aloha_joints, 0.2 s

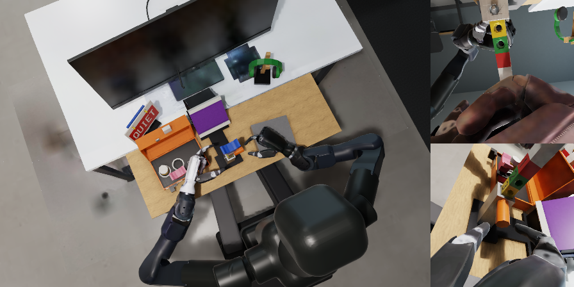R joints -32 -47 77 -22 1 10 -50, 348 -53 105, 23 87 -44, 87 2 50, 33, tips 16 91 171, 17 140 186, 0 92 117, -19 97 120, -36 104 117. L joints -19 49 -38 -29 -30 9 14, 353 77 198, -3 -100 -1, 99 -3 11, 81, tips -7 74 167, -6 167 175, 10 97 113, 24 100 112, 41 104 109. Camera 177 167 1456, 18 -8 -98, -44 -90 0
[-0.325, 0.847, -0.664, -0.511, -0.525, 0.151, 0.246, 0.85, -0.007, 0.074, 0.167, -0.006, 0.167, 0.175, 0.010, 0.097, 0.113, 0.024, 0.100, 0.112, 0.041, 0.104, 0.109, -0.558, -0.822, 1.350, -0.383, 0.017, 0.172, -0.868, 0.33, 0.016, 0.091, 0.171, 0.017, 0.140, 0.186, 0.000, 0.092, 0.117, -0.019, 0.097, 0.120, -0.036, 0.104, 0.117]

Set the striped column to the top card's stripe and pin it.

[-0.322, 0.830, -0.722, -0.493, -0.545, 0.119, 0.303, 0.90, -0.007, 0.074, 0.167, -0.006, 0.167, 0.175, 0.010, 0.097, 0.113, 0.024, 0.100, 0.112, 0.041, 0.104, 0.109, -0.558, -0.822, 1.350, -0.383, 0.017, 0.172, -0.868, 0.40, 0.016, 0.092, 0.171, 0.017, 0.139, 0.186, 0.000, 0.092, 0.117, -0.019, 0.097, 0.120, -0.036, 0.104, 0.117]
